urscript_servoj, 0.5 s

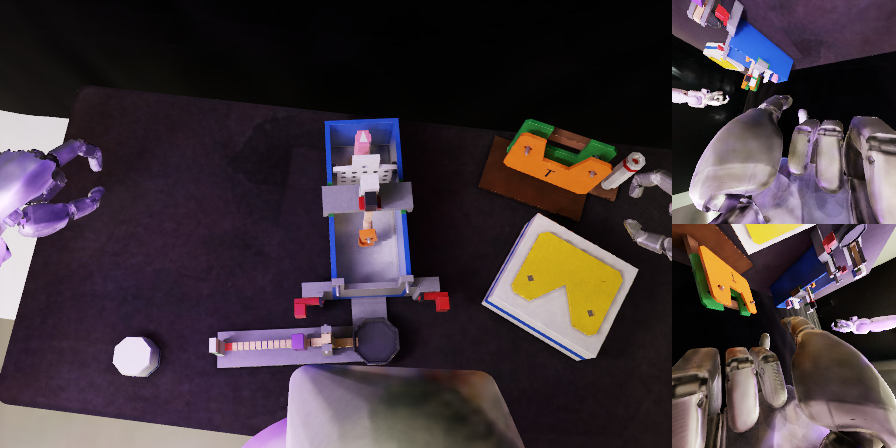R joints 80 -91 11 100 -84 5 17, 463 -332 280, 28 54 -79, -96 12 -26, 30, tips -57 -75 197, -51 -110 196, -28 -77 100, -9 -79 93, 10 -87 83. L joints 142 -102 -51 99 -85 7 17, 445 394 285, 34 -51 -79, 94 22 26, 22, tips -48 80 195, -46 109 195, -23 75 103, -3 77 97, 16 85 87. Camera 180 48 1045, 29 2 -96, 8 -100 0
servoj([1.3990, -1.5893, 0.1958, 1.7485, -1.4606, 0.0945, 0.3031]) # right
rq_move(173) # right
set_thumb([-0.057, -0.075, 0.197]) # right
set_index([-0.051, -0.110, 0.196]) # right
set_middle([-0.028, -0.077, 0.100]) # right
set_ring([-0.009, -0.079, 0.093]) # right
set_little([0.010, -0.087, 0.083]) # right
servoj([2.4805, -1.7790, -0.8983, 1.7317, -1.4881, 0.1293, 0.2922]) # left
rq_move(195) # left
set_thumb([-0.048, 0.080, 0.195]) # left
set_index([-0.046, 0.109, 0.195]) # left
set_middle([-0.023, 0.075, 0.103]) # left
set_ring([-0.003, 0.077, 0.097]) # left
set_little([0.016, 0.085, 0.087]) # left

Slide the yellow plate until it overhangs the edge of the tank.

servoj([1.1998, -1.5826, -0.0136, 1.8165, -1.9156, -0.6153, 0.0661]) # right
rq_move(93) # right
set_thumb([-0.063, -0.060, 0.200]) # right
set_index([-0.058, -0.126, 0.200]) # right
rq_move(190) # left
